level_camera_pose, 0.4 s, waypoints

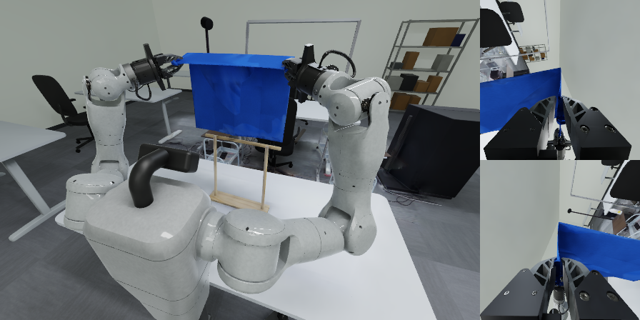R 127 73 629, -46 -17 87, 9 97 24, 9. L -211 72 772, 84 -21 50, -10 -96 -25, 9. Camera 773, 0 53 85, 100 0 0
R532518407454483587509597524009 L447518443584479550490404475009

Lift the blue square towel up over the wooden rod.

R532518407454483587510597524000 L447518443584478550490404475000
